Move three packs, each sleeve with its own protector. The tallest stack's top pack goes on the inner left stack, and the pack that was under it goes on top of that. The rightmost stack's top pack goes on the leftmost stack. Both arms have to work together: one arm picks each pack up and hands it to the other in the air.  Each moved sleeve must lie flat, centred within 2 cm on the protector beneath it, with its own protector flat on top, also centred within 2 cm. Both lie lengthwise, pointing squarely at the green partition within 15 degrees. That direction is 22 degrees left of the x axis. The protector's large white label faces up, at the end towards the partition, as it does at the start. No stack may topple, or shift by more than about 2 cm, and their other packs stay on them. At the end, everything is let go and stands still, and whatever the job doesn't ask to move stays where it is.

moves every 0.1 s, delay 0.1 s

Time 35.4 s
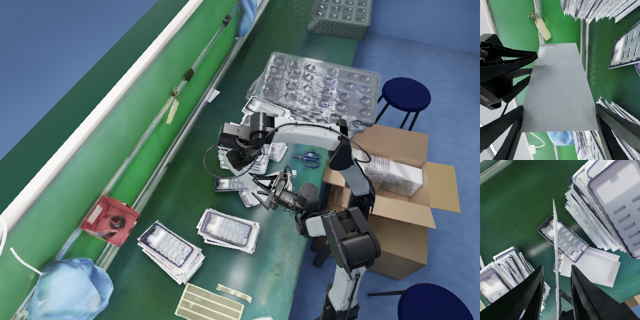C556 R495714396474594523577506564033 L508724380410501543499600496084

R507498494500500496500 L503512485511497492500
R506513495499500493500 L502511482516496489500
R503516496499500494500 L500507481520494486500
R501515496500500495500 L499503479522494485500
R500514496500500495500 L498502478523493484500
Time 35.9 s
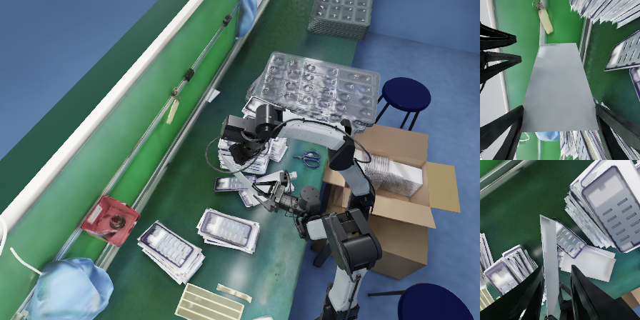C556 R497708396472593523577507563033 L509725376409503541509599514084

R499512496500499496500 L497507476522493483500
R499510498500499497500 L496511475521493482500
R499505500 L496514473520493482500
L497515472520493482500
L497516472520493482500
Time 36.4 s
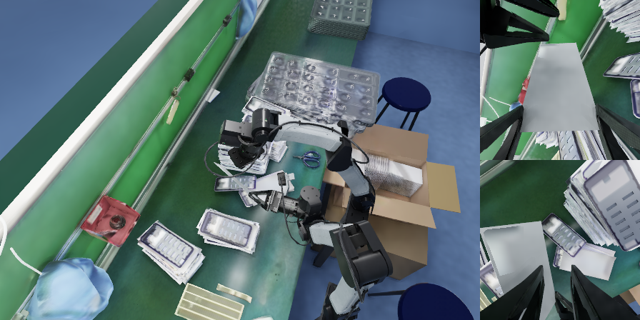C556 R497711395476594523577504564033 L507722369407508536525586545084

L498517472520493482500
L498517471520494482500
L498518471520495482500
L498519471520495482500
L498519472520496482500
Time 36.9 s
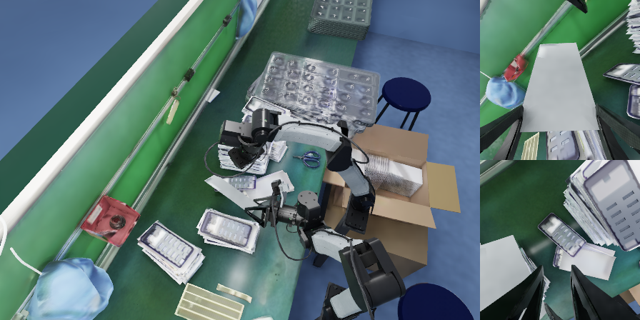C556 R497712395476595523577504564033 L505722359407516532535562570084

L499521473520496481500
L500522473520496481500
L500525475520496481500
L501528475520497481500
L501534477519497481500
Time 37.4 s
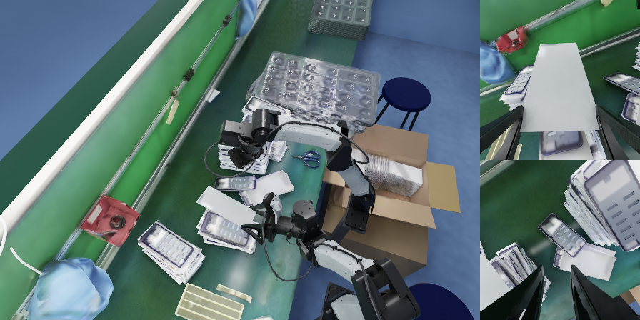C556 R497712395476594523577504564033 L502724349408524532538530587084

L501535481517498483500
L502532487514498486500
L503529492510499489500
L503525496507500492500
L502523497505500494500
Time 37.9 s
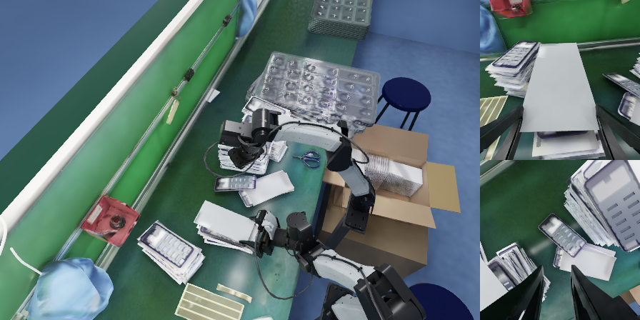C556 R497712395476594523577504564033 L501732343411532534537505593084

L502523497503500495500
L502520497502500496500
L501519496502500497500
L501519496502500497500
L502518496
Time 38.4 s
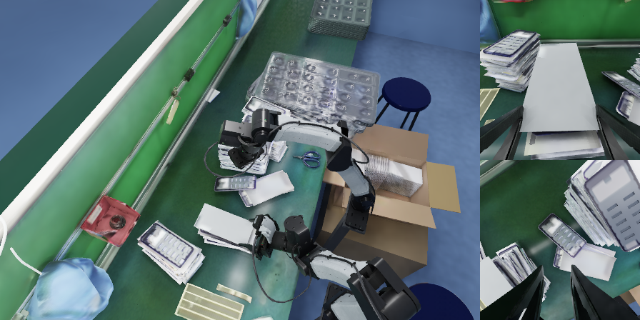C556 R497712395476594523577504564033 L501737342413534535537497593084

L503514497
L503510497
L502510496
L503511495497500498500
L503512495497500498500
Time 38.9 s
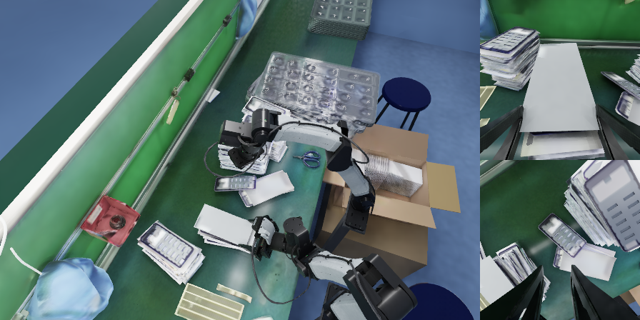C556 R497712395476594523577504564033 L500738343413533536537495593084

L503511496497500498500
L502508497
L501503499
hold
hold
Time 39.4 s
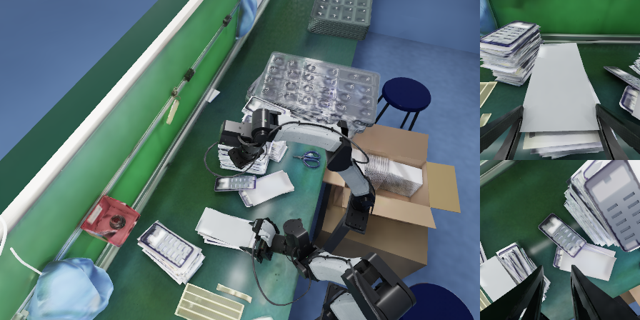C556 R497712395476594523577504564033 L501740341414536536537496593084

hold
R498503500500497499540 L500500500500500500515
R495507500500494499540 L500500500500500500515
R490515500499488497532 L500500500500500500510
R486521499499482496512
R482526499498478496506 L503492498
